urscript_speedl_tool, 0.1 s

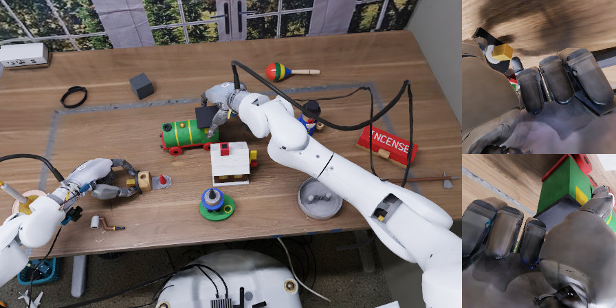R -53 782 562, -17 98 -3, 15 0 -99, 91, tips -60 -117 225, -57 -227 226, -17 -148 123, 4 -150 118, 19 -160 112. L -272 856 409, 50 86 8, -24 5 97, 39, tips -71 136 224, -72 187 225, -34 144 125, -13 145 122, 3 153 113. Camera 879, 0 86 50, 100 0 0

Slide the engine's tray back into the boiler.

speedl(in_tool([0.000, 0.000, 0.000, 0.00, 0.00, 0.00]), a=5) # right
rq_move(5) # right
set_thumb([0.000, 0.000, 0.000]) # right
set_index([0.000, 0.000, 0.000]) # right
set_middle([0.000, 0.000, 0.000]) # right
set_ring([0.000, 0.000, 0.000]) # right
set_little([0.000, 0.000, 0.000]) # right
speedl(in_tool([0.003, -0.005, 0.001, 0.00, 0.00, 0.00]), a=5) # left
rq_move(152) # left
set_thumb([0.000, 0.000, 0.000]) # left
set_index([0.000, 0.000, 0.000]) # left
set_middle([0.000, 0.000, 0.000]) # left
set_ring([0.000, 0.000, 0.000]) # left
set_little([0.000, 0.000, 0.000]) # left
